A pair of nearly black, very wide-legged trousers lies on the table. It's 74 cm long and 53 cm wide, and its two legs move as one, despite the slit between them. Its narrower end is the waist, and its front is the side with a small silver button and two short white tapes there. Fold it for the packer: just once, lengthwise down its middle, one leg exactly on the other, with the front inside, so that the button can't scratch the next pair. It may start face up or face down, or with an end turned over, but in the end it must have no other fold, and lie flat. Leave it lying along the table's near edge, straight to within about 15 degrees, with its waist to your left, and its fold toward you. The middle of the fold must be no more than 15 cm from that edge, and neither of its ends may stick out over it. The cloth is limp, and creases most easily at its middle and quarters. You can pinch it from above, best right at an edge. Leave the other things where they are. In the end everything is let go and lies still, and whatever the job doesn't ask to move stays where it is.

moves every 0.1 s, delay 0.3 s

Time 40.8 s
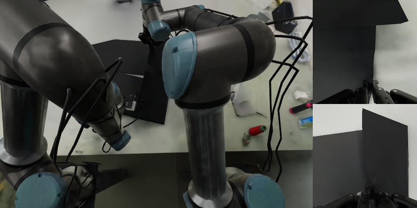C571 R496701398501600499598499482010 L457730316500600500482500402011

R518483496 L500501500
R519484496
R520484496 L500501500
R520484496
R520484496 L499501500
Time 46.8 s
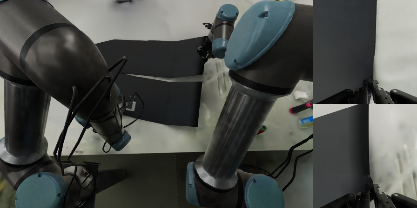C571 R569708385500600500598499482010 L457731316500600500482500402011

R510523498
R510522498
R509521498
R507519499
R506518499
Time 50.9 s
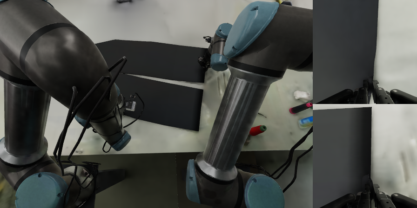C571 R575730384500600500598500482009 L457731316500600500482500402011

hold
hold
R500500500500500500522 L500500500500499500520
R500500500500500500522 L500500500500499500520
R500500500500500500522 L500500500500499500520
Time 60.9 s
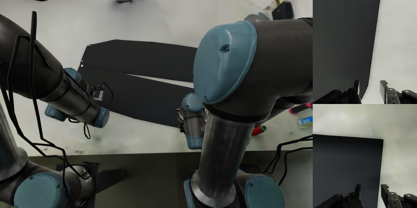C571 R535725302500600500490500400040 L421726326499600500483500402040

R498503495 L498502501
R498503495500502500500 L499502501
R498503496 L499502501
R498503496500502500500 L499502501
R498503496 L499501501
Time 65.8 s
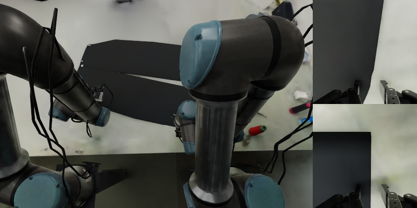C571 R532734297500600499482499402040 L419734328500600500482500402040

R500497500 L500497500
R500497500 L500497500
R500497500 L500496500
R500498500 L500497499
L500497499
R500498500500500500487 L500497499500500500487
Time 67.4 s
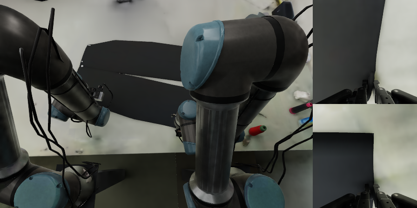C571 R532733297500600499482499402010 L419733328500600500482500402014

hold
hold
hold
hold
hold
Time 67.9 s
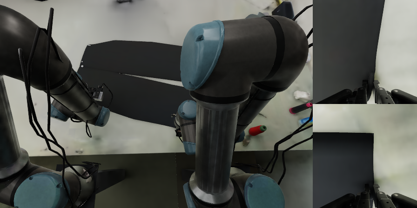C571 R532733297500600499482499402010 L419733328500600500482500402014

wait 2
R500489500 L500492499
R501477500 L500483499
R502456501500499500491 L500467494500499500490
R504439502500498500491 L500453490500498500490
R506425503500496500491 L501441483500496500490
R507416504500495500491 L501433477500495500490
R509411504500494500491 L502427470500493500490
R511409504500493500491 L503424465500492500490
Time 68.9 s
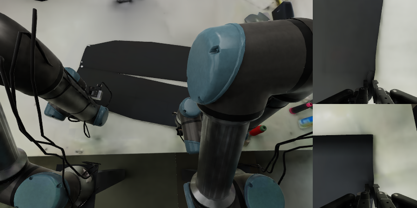C571 R533724298500600499483499401010 L419726327500600500483500402010

R509430503500494500491 L502441471500494500490
R509430503500493500491 L503440468500493500490
R510430503500493500491 L504438466500493500490
R511424502500492500491 L506431462500492500490
R512418501500492500491 L507425459500492500491
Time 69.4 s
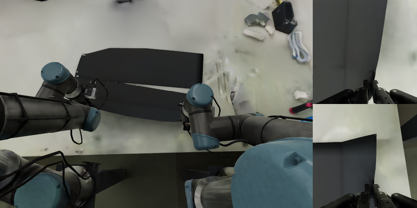C571 R535699299500600499489499401010 L420705319500600500489500401010

R512415499500492500491 L508421457500492500490
R512413496501492500491 L509419456500492500491
R509433496501494500491 L506439466500494500490
R510432492501495500491 L507437468500495500490
R510431489500496500491 L508435469500497500490
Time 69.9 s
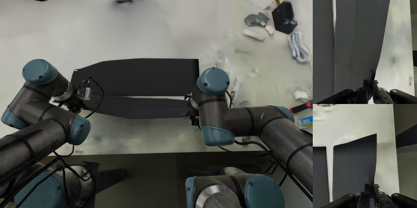C571 R538677299500600499497499400010 L422684308500600500497500400010

R511426485 L510428470
R512421482 L511423469
R511429482 L510431473
R510438483 L508440476
R507457488 L505458483
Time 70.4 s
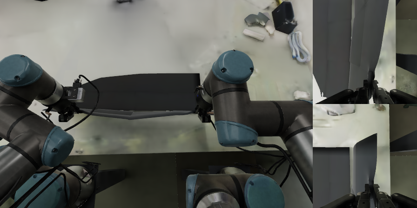C571 R541656297500600499502499400010 L425664298500600500502500400010

R504472492 L503473490
R502484496 L502485494
R501492499 L501492498
R501496500 L501496499
R500497501 L501498500
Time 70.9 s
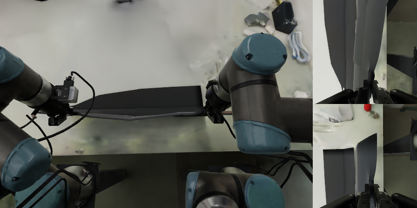C571 R544640292500600499503499400010 L427648292500600500502500400010

R500498501
hold
hold
hold
hold
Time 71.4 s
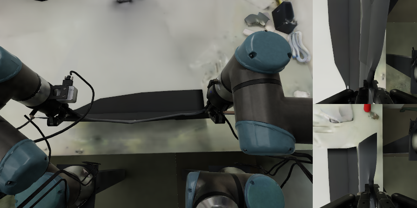C571 R544638292500600499503499400010 L427646292500600500502500400010

hold
hold
hold
hold
hold
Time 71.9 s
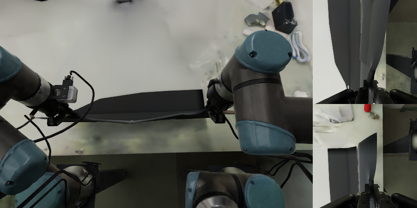C571 R544638292500600499503499400010 L427646292500600500502500400010

hold
hold
R500507501 L499506500
R500512502 L499512501
R500518503 L499518502
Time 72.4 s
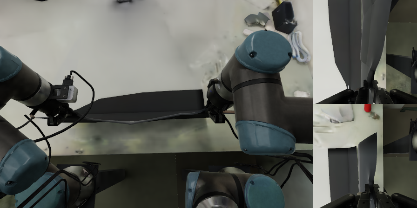C571 R544638292500600499503499400010 L427646292500600500502500400010

R500521504 L500521503
R500523504 L500523503
R500524505 L500524503
R500524505 L500524503
R500520504 L500520503
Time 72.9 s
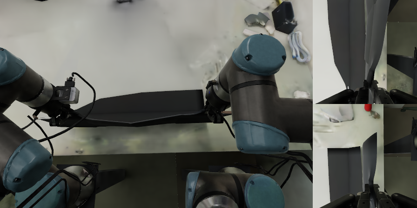C571 R544641293500600499503499400010 L427650292500600500502500400009

R500519506 L500519505
R500519507 L500519506
R500520509 L500520508
R500521511 L499521509
R500521512 L499521510
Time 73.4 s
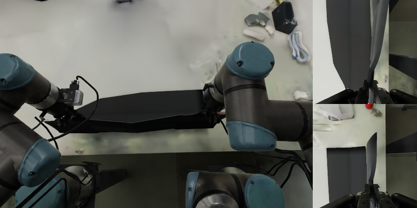C571 R544648295500600499503499400010 L427657293500600500502500400009

R500522512 L499521511
R500522512 L500521511
R500518510 L500518509
R500517511 L500517510
R500517512 L500517511
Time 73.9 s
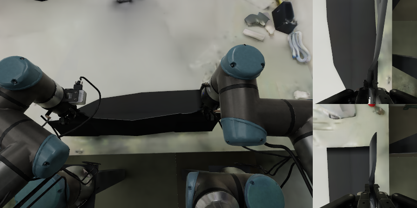C571 R544654298500600499503499400010 L427663296500600500502500400009

R500517514 L500517512
R500518515 L500518513
R500518516 L500518514
R499518516 L500518514
R499519516 L500519515
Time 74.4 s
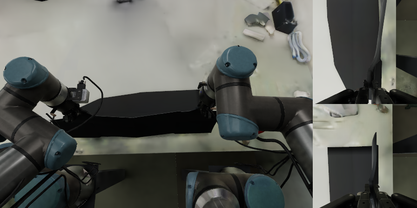C571 R544660301500600499503499400010 L427668299500600500502500400009

R499516514 L500515512
R500515514 L500515513
R500515515 L500515513
R500515516 L500515514
R500516517 L500516515
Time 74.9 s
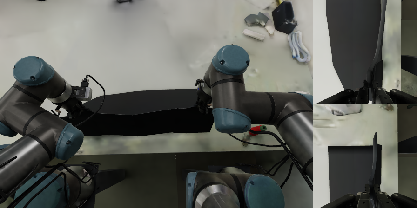C571 R544665306500600499503499400010 L427674303500600500502500400009

R500516518 L500516516
R500516519 L500515517
R500516520 L500515518
R500513517 L500512515
R500513517 L501512515
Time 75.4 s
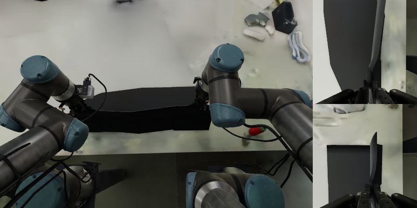C571 R544670310500600499503499400010 L427679307500600500502500400009

R499513517 L501512515
R499514518 L501513516
R499515519 L501514517
R499515519 L501514518
R500515520 L501515518
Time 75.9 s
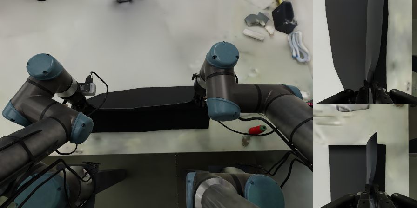C571 R544675315500600499503499400010 L426683311500600500502500400009

R500515520 L501515518
R500513517 L501512515
R500513517 L501512515
R499513517 L501512515
R499514518 L501513516
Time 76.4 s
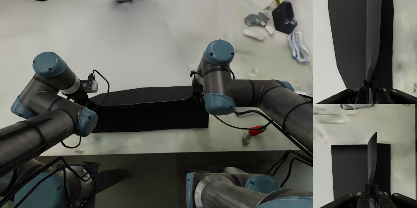C571 R544679321500600499503499400010 L426688316500600500502500400009

R499515519 L501514516
R500516519 L501515517
R500516519 L501515517
R500516519 L501515517
R500514517 L501512515
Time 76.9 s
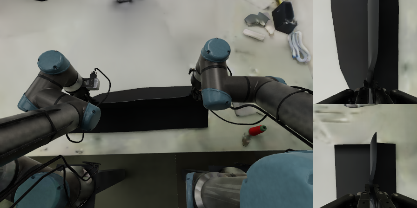C571 R543684326500600499503499400010 L426692320500600500502500400009

R500514516 L501512514
R500514516 L501512513
R500515517 L501513514
R499516518 L501514514
R499517518 L501515514
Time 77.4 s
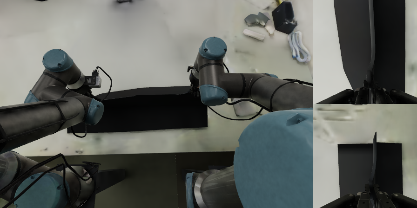C571 R543688330500600499503499400010 L426696324500600500502500400009

R499518519 L500515514
R500518519 L500515514
R500515516 L501512512
R500515515 L501512512
R500516515 L501513512
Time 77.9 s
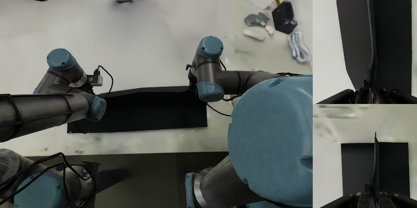C571 R543693335500600499503499400010 L426700328500600500502500400009

R500517515 L501514512
R500518515 L500515512
R500519515 L500516512
R500520515 L500516512
R500520516 L500516512
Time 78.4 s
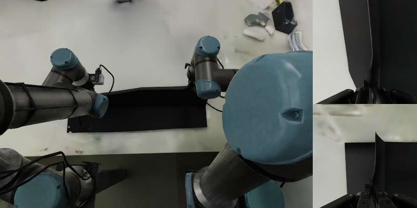C571 R543698340500600499503499400010 L426704332500600500502500400009

R500516514 L501514510
R500517513 L501514510
R500517513 L501514509
R500519513 L501515509
R500520513 L500516510
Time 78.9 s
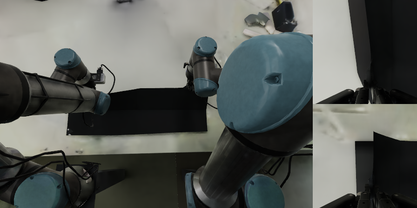C571 R543704344500600499503499400010 L426709335500600500502500400009

R500521513 L500516510
R500521513 L500517510
R500520513 L501516509
R500518511 L501514508
R500517510 L501513507
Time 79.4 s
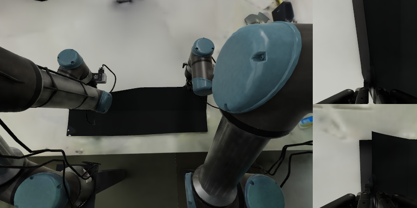C571 R543710347500600499503499400010 L426714338500600500502500400009

R500516509 L501512506
R500515508 L501512506
R500514508 L500511505
R500513507 L500510505
R500511507 L500509504
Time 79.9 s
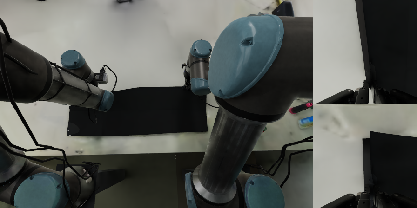C571 R543715349500600499503499400010 L426718340500600500502500400009

R500510506 L501508504
R500509506 L501507503
R500508505 L501507503
R501508505 L501506503
R501507504 L500506503
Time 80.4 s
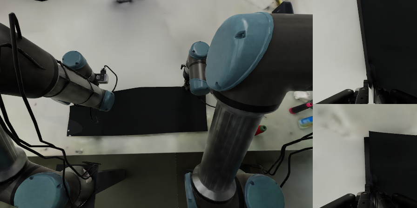C571 R543720351500600499503499400010 L426721341500600500502500400010

R501506504 L500505503
R500505504 L500504503
R501505504 L500504503
R501504504 L501503502
R501504504 L501503502
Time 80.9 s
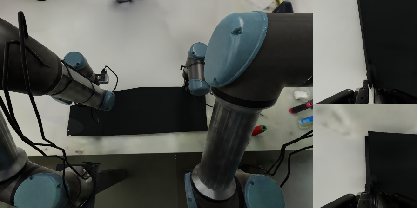C571 R543722352500600499503499400010 L426723341500600500502500400010

R501504504 L501503502
R501503504 L501503502
R501503503 L500503502
R501503503 L500503502
R501503503 L500503502
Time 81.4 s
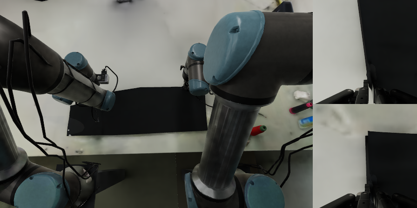C571 R543724352500600499503499400010 L426724342500600500502500400010

R501503503 L500503502
R501503504 L501503502
R501504504 L501503502
R501503503 L501502502
R501502503 L501501502
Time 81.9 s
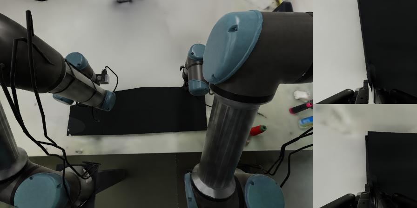C571 R543725352500600499503499400010 L426725342500600500502500400010

R501501503
R501500502
R501499502
R501499502
R500499502
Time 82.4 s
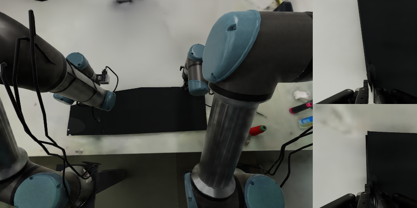C571 R543726353500600499503499400010 L426726343500600500502500400010

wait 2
R500500500500500500521 L500500499500500500521
R500500500500500500521 L500500499500499500521
R500500500500500500521 L500500499500499500521
R500500500500500500521 L500500499500499500521
R500500499500500500519 L500500499500500500517
hold
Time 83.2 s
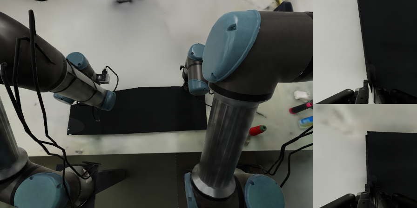C571 R543726354500600499503499400011 L426725343500600500502500400012

hold
hold
hold
hold
hold
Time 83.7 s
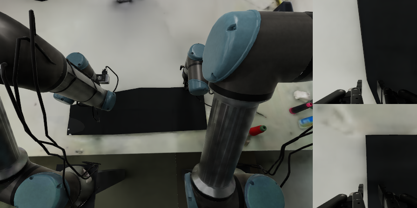C571 R543726354500600499503499400031 L426726343500600500502500400031

hold
hold
R500492501500500500509 L500492501500500500509
R500485501500500500509 L500485501500500500509
R505468504500500500509 L494468504500500500509
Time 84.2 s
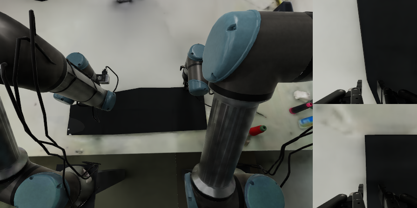C571 R543726353500600499503499400031 L426726343500600500502500400031

R510453507500500500509 L489453507500500500509
R517437511500500500505 L482436511
R522424514 L477424515
R525418516 L475417516
R526415517 L474415517
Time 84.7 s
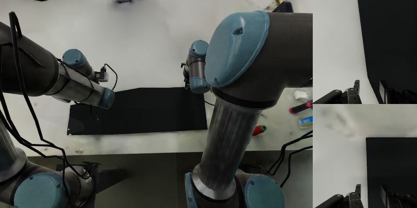C571 R544719354500600499503499400040 L425719343500600500502500400040

R523425515 L477425514
R519435513 L480435512
R514452509 L485452509
R510466507 L489466506
R506479504 L493479504
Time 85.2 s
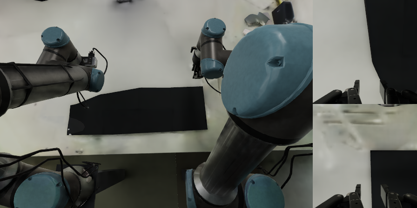C571 R551696359500600499502499400040 L419696348500600500502500400039

R504488503 L496488502
R502494502 L498494502
R501497501 L499497501
R501498501 L499498501
hold
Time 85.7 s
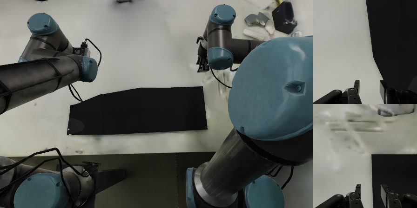C571 R553686360500600499502499400040 L416686350500600500502500400039

hold
hold
hold
hold
hold
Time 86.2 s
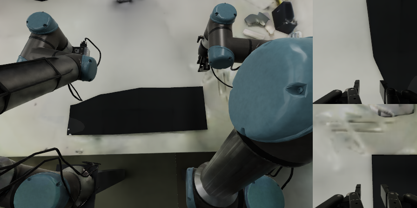C571 R554686361500600499503499400040 L415686350500600500502500400039

hold
hold
hold
hold
hold
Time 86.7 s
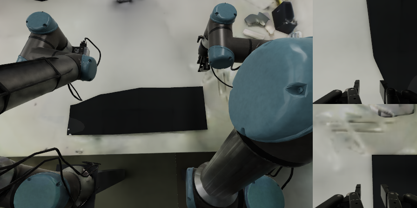C571 R554686361500600499503499400040 L415685350500600500502500400039

hold
hold
hold
hold
hold
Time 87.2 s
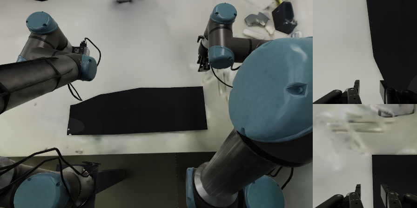C571 R554686361500600499503499400040 L415685350500600500502500400039

done
